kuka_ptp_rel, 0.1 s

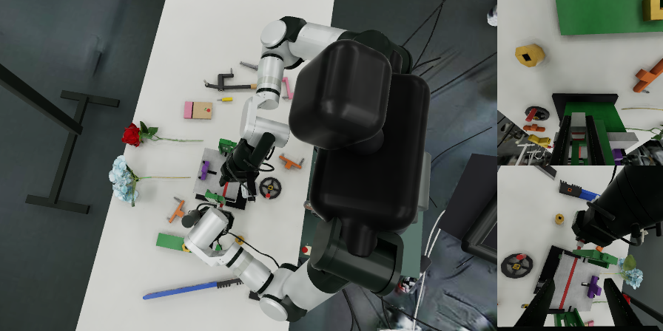R joints -68 -38 70 -121 -37 66 -106, 279 66 232, 25 49 -84, 85 30 43, 69. L joints -29 32 -16 -98 45 88 -27, 313 172 114, -1 -26 -97, 100 -1 -1, 18. Camera 198 234 1250, 5 -22 -97, -98 -22 0

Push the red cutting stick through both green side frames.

R: GRIP(70.6)
L: PTP_REL {A1 -0.06, A2 -0.12, A3 -0.10, A4 -0.02, A5 -0.12, A6 0.03, A7 -0.13}
L: GRIP(0.0)
